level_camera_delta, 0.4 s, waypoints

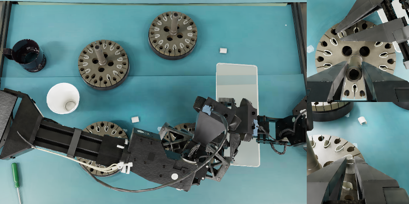R 108 739 142, -94 33 9, 10 0 99, 8. L 99 684 100, 21 91 37, 86 1 -51, 15. Camera 797, 1 96 28, 100 -1 0

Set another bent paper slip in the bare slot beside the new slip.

R501505501500500499492 L500500500500500500485
